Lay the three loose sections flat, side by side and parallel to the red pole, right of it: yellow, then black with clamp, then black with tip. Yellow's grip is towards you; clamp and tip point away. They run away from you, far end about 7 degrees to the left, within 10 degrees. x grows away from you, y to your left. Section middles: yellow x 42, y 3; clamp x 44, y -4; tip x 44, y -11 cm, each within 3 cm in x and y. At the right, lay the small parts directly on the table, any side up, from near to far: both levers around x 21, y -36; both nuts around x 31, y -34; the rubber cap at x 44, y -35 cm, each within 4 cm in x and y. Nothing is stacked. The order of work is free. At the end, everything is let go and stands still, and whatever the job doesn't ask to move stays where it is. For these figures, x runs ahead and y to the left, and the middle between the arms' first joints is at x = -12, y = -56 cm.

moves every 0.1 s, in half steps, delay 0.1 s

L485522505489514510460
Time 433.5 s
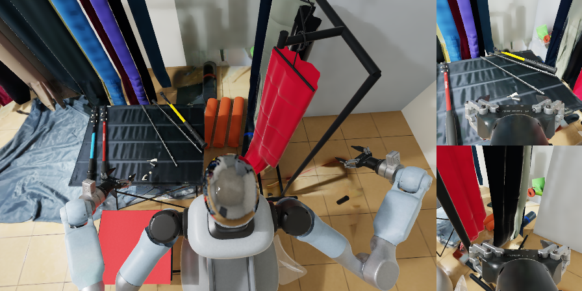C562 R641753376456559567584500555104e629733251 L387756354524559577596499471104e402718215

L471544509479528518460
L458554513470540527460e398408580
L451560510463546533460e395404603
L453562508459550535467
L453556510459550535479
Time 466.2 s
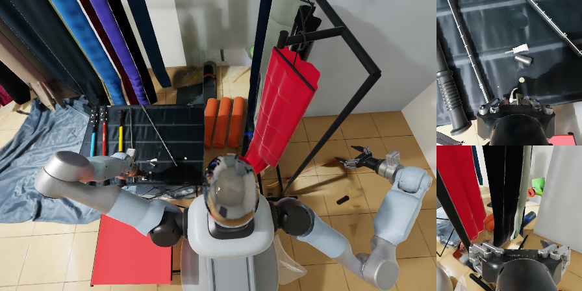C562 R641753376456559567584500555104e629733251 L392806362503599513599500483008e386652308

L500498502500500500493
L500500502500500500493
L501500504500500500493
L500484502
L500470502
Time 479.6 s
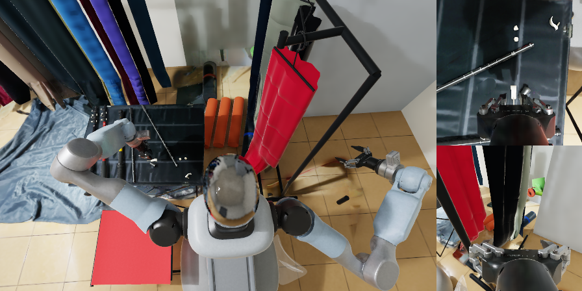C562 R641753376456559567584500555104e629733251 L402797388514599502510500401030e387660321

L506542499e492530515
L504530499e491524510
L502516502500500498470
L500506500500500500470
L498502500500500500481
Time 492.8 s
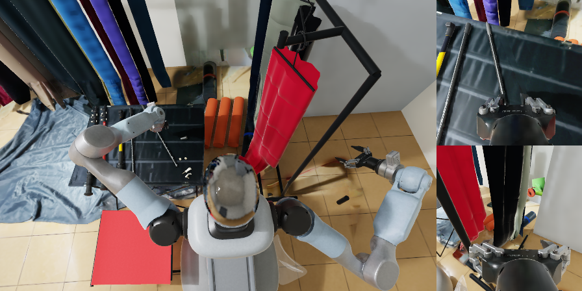C562 R641753376456559567584500555104e629733251 L410785426483593533592503540035e394663333

L471504499503468493500e439580476
L498504502501492496500
L504500501
hold
hold
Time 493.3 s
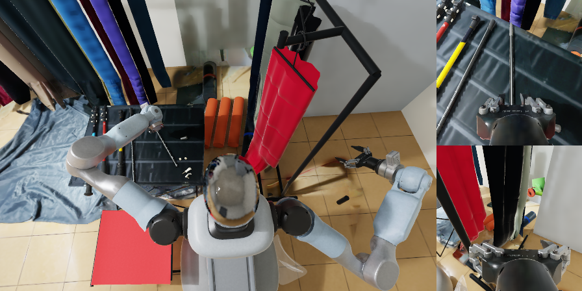C562 R641753376456559567584500555104e629733251 L406785426481593532585500552035e385675331

L495524505
L490542512
L485562517e491558518
L479572522e489572518
L484570515
L486558514
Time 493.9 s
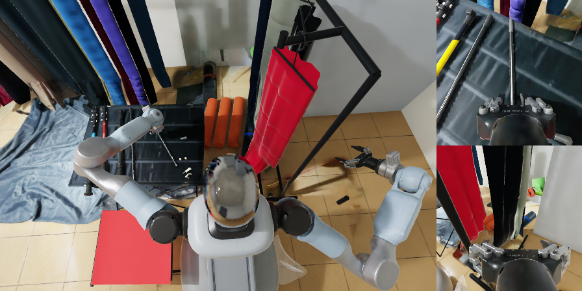C562 R641753376456559567584500555104e629733251 L403800429481593531585500552035e385684334

L490538514e497544509
L491528510e490546502
L496518503500498498465
L498508500500498500465
L498500500500498500476
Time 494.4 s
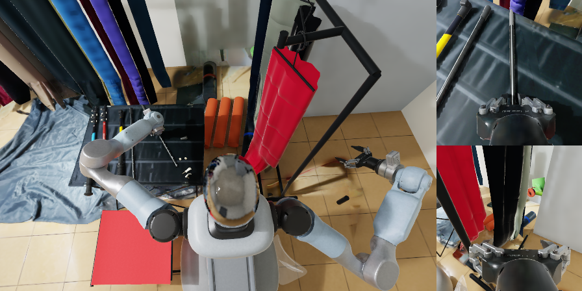C562 R641753376456559567584500555104e629733251 L402806432481593532585500552014e385691336

L498500500500498500488
L498500500500500500488
L498500500500500500488
L498486500
L498472500
L500446502
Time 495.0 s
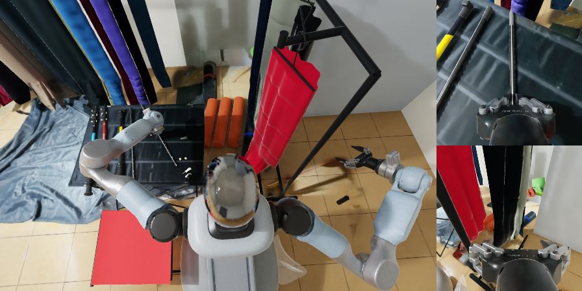C562 R641753376456559567584500555104e629733251 L402804432480593531585501552014e384691336

L502432502e479500471
L503438504e479510473
L507456503
L504482497
L502492500
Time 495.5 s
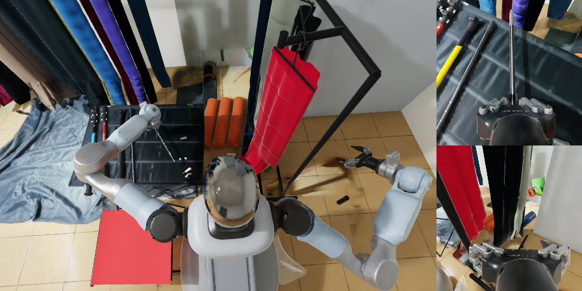C562 R641753376456559567584500555104e629733251 L402791432480593532585500553014e381690331

hold
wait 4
L482500487500510500490
L464500476500518500490
L436508458500532500490
L426512447500548500490
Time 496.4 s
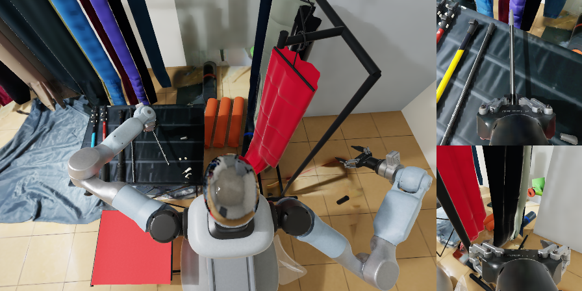C562 R641753376456559567584500555104e629733251 L396791428485593535592500538014e377691323

L428530445500536498490
L442544455500522498490
L471554472498512500490
L483560485e506494513
L497548496e510484525
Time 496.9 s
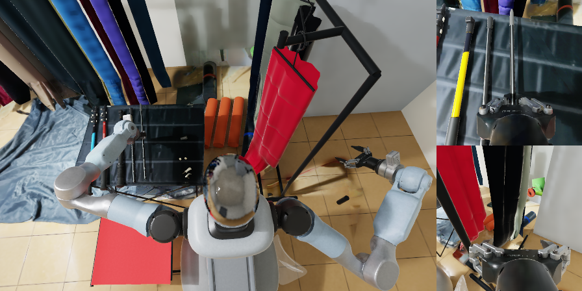C562 R641753376456559567584500555104e629733251 L384802419493593537598499519014e371694310

L495532497
L496514501500500500518
L498506500500500500518
L498502500500500500514
L498502500500500500505
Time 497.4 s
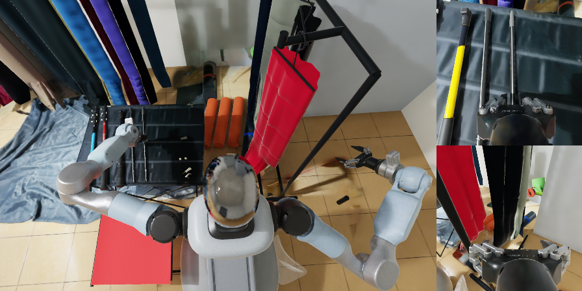C562 R641753376456559567584500555104e629733251 L383805419493593537598499519029e372692313

hold
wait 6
L500478500
L500456500
L502422500
L505402495e495462468
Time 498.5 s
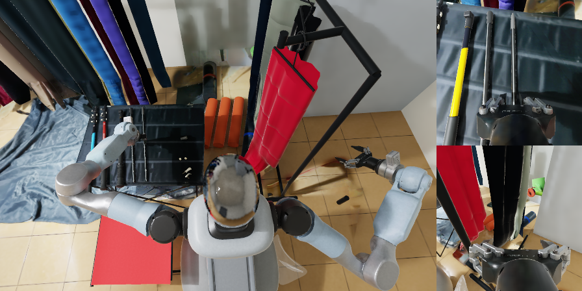C562 R641753376456559567584500555104e629733251 L383800418493593536598500519030e372690311

L507396493e506430473
L506404485
L504426485
L502444489
L503474491
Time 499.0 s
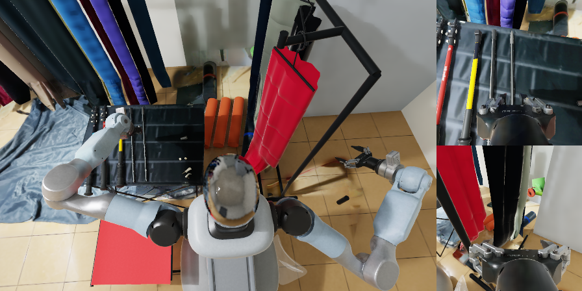C562 R641753376456559567584500555104e629733251 L383778416493593537598499520030e373676305

L501490496
L504500497
hold
hold
hold
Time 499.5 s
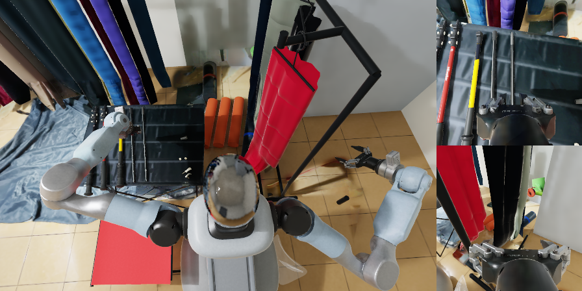C562 R641753376456559567584500555104e629733251 L383776415493593537598500519030e374673304

hold
hold
hold
hold
hold
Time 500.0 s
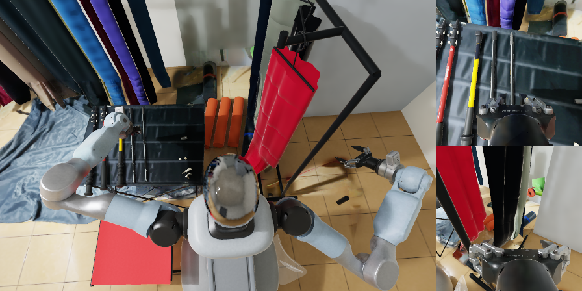C562 R641753376456559567584500555104e629733251 L384776415493593537598500519030e374673304

hold
hold
hold
hold
hold
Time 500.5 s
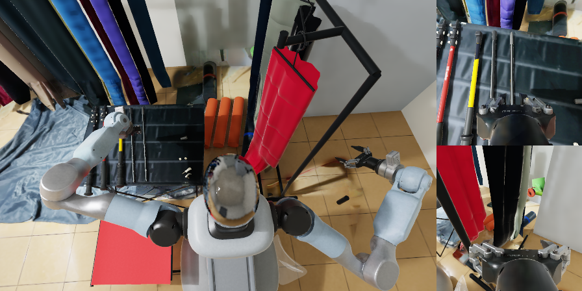C562 R641753376456559567584500555104e629733251 L384776415493593537598500519030e374673304

done
